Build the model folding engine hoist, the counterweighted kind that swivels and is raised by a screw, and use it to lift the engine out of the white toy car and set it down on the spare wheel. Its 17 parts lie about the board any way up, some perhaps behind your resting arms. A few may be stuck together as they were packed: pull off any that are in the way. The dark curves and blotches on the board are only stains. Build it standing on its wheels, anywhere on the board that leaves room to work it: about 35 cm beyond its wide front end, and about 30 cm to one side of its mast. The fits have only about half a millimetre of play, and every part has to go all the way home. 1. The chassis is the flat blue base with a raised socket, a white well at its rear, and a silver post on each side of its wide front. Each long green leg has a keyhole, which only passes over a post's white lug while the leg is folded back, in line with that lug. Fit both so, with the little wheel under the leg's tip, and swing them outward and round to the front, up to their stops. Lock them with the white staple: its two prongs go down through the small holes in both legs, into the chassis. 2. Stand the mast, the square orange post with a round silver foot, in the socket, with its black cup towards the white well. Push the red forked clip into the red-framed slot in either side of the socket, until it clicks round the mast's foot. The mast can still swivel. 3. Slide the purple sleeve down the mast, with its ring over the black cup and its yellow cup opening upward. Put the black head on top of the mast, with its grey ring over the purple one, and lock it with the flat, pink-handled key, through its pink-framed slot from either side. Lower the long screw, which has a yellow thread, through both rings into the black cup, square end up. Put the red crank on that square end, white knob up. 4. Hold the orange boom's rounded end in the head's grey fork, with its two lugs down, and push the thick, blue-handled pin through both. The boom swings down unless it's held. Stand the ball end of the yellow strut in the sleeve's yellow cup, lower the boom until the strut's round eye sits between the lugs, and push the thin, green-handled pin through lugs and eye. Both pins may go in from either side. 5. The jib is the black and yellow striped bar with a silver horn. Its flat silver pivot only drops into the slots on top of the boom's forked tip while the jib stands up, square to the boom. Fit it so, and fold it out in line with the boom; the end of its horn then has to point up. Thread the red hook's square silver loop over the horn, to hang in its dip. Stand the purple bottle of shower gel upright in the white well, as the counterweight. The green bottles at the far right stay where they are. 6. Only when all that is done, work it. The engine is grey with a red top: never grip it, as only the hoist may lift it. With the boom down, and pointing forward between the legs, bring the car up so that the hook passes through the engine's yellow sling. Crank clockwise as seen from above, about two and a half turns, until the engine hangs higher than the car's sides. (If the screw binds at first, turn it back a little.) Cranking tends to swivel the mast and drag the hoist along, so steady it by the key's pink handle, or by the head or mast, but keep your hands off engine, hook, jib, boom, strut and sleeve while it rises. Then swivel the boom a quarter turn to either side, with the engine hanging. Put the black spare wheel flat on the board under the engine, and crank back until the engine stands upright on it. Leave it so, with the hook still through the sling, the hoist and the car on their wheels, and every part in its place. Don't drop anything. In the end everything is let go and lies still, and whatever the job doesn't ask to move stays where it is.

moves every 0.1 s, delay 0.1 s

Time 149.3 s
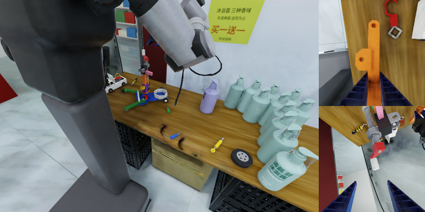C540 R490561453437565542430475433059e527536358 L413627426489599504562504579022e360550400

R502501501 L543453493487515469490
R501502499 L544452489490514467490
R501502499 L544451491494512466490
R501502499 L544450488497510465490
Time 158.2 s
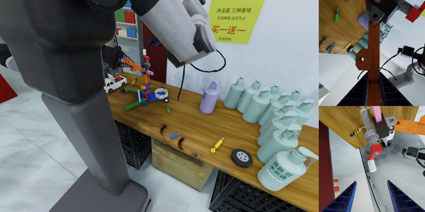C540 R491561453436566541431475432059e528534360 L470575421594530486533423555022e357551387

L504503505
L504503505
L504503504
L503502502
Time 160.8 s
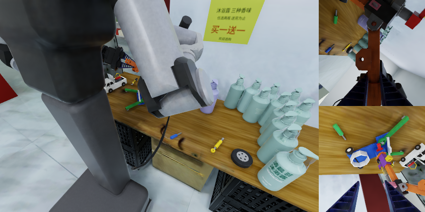C540 R505595405481588544405473513045e509543307 L472577423594530486532423555022e359552389

R512535444488525497493
R510535445489524498495
R511536445489524498500e449495479
R511537444488525498500e452495486
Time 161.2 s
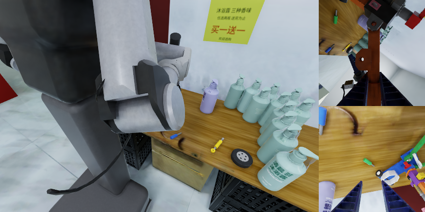C540 R512612380501595530417484554037e490541294 L472577423594530486532423555022e359552389

R513538443487526498500
R512540448488524498500
R511541453490522498500
R508535469493514499500e498500500
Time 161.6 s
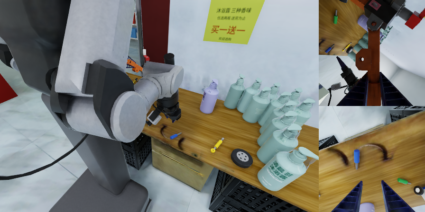C540 R517626362511598514437496578037e479540292 L472577423594530486532423555022e359552389

R506529483496508500500e512501500
R504515495
R500505499
hold
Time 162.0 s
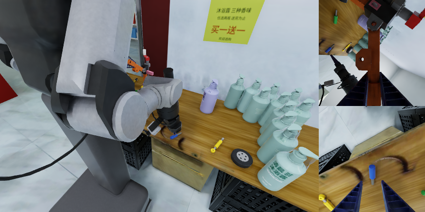C540 R518633357512599509443499582037e479541292 L472577423594530486532423555022e359552389

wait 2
R503508503
R504516505500500498500
R504523505
R502527505e516506508
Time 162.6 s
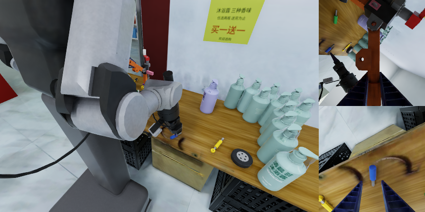C540 R520640359514599510443500582037e481542294 L472577423594530486532423555022e359552389

R503522502e519504505
R503516501
R500508501500500500463
R500502501500500500463
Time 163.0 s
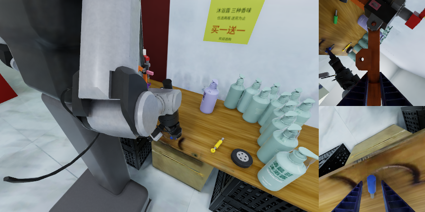C540 R521646359514599509443501582023e484544296 L472577423594530486532423555022e359552389

R499500501500500500478
R499500501500500500486
R499500501500500501486
R499500501500500501486
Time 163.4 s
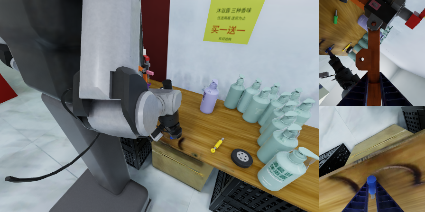C540 R521646359514599509443501582014e484544296 L472577423594530486532423555022e359552389

hold
hold
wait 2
R500491500
R500482500
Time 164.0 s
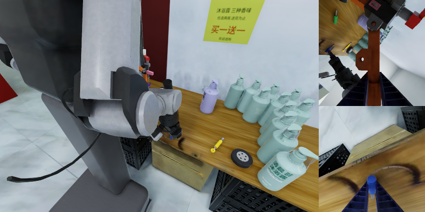C540 R520645359513599509443500582014e485543296 L472577423594530486532423555022e359552389

R498474512502490498490
R495471522503482496490
R488468535505472495490
R484466543505465494490
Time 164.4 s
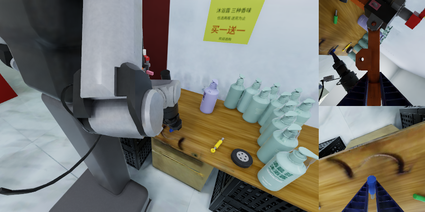C540 R518634367515598515424501565014e490541294 L472577423594530486532423555022e359552389

R483464548505462492490
R483463551506462492490
R484462552506462491490
R485461553506463489490e529505522
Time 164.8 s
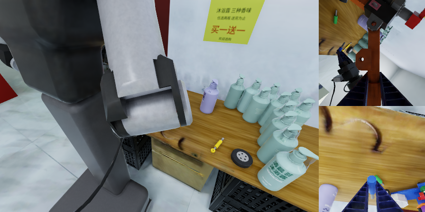C540 R511620386513595530402509516014e503540297 L472577423594530486532423555022e359552389

R484461553506463488490e527507527
R484462551505464488490
R487464548505464487490
R488466546506464486490
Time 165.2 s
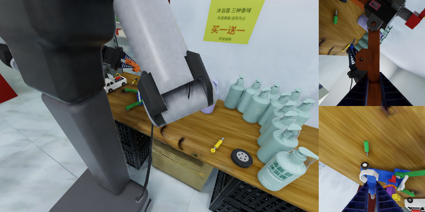C540 R504605406510590542410527464014e515541308 L472577423594530486532423555022e359552389

R489469542506465485490e527496535
R488471541506465484490e523495535
R486476536504472487490
R486482531503478490490
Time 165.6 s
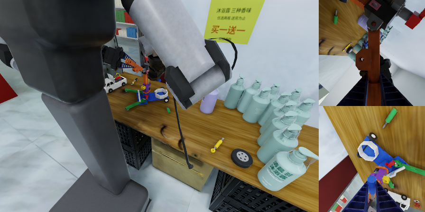C540 R499594422505585553445546431014e526540322 L472577423594530486532423555022e359552389

R488490519502488495490
R493496510501496498490
R494500504
R496500503e494505502
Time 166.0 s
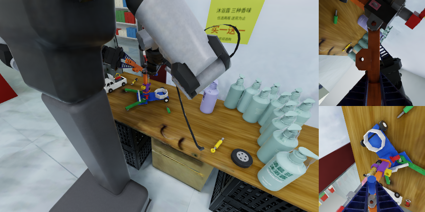C540 R495591427503584554455550426014e528540329 L472577423594530486532423555022e359552389

R498500501e495504500
hold
hold
hold
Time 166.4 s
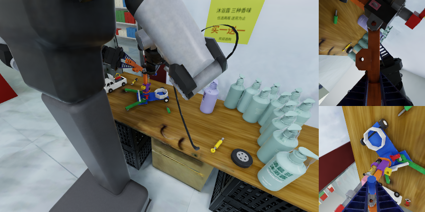C540 R495592427503584554455550426014e527541330 L472577423594530486532423555022e359552389

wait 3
R499500503
R498500505500500502490
R497500505
R498500506500500502490
R498500504
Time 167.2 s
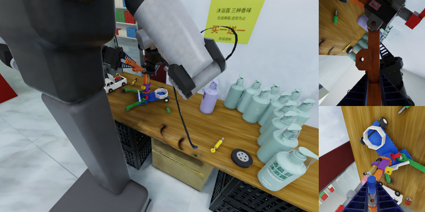C540 R494592429501584554454548426014e526541331 L472577423594530486532423555022e359552389

R500499502
hold
hold
R499499501500500500508 L500500500500500500508
R499498501
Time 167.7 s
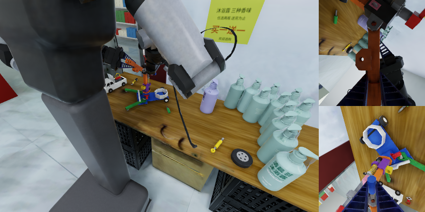C540 R494592429501584554454548426015e526541332 L472577423594530486532423555022e359552389

R499499501
R498499501
R497499502
R497500502
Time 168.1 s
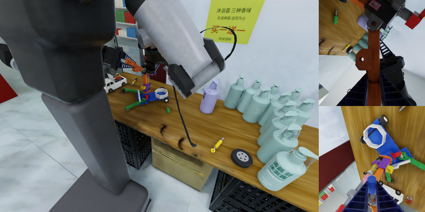C540 R493591430501584554453548426015e526541332 L472577423594530486532423555022e359552389

R497500501
R497501501
R496501502
R495501503
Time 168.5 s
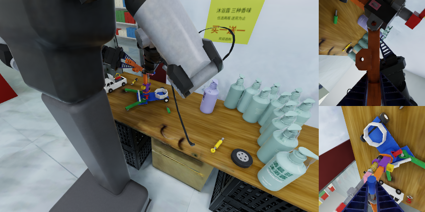C540 R492591430501584554453548426015e525542333 L472577423594530486532423555022e359552389

R494501503
R494500504
R494500504
R494500504
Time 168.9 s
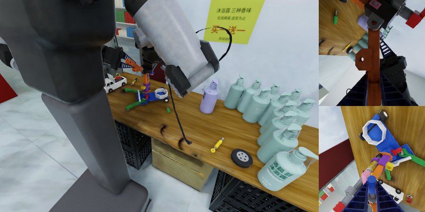C540 R489592432501584554453548426015e524543336 L472577423594530486532423555022e359552389

R494500504
R494499504
R494499504500499500508
R494499504
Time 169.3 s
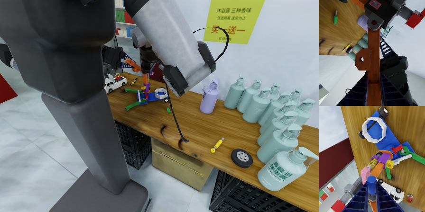C540 R488592433501584554454548426015e523544337 L472577423594530486532423555022e359552389

R494500505
R493500505
R493499504
R494499504
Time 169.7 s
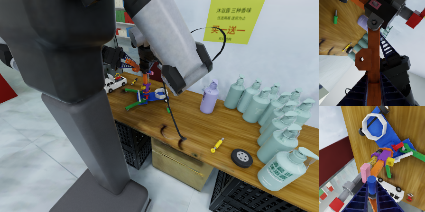C540 R485592434501584554454548425015e521544339 L472577423594530486532423555022e359552389

R496500503
R498500502
R499499501
hold
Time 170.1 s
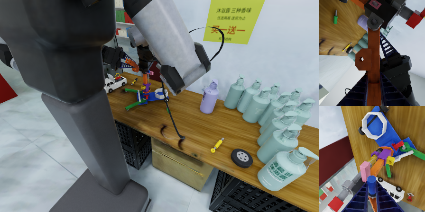C540 R485592435501584554454548425015e521545340 L472577423594530486532423555022e359552389

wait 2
R499500500500500500514
R499500500500500500510
R500500499500500500505
hold
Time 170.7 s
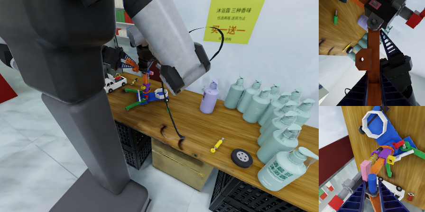C540 R484591435501584554454548425026e521545340 L472577423594530486532423555022e359552389

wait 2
R500491493
R500481487
R503479483500502501500
R507482482500503501500
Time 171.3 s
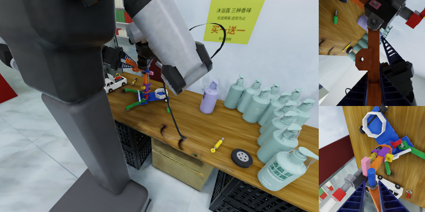C540 R485585430501584554452548426026e522544335 L472577423594530486532423555022e359552389

R522495471499512504500
R536506461499520506500
R545518454498524507500e487496433
R547523455499526508500e479494433
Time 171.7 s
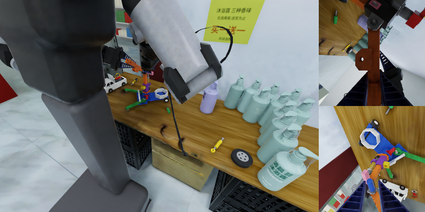C540 R497587417507585552433543439026e522541321 L472577423594530486532423555022e359552389

R549527454498528509500
R550527454498527508500
R551527454498527508506
R551528453497527508506e472490465
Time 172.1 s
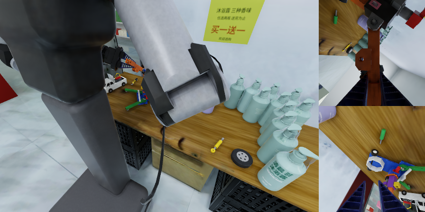C540 R519598398516588545408530474029e512537298 L472577423594530486532423555022e359552389

R551528453497528508506e470494474
R551528454498529509500
R551528453498528508500
R551527453498527508500
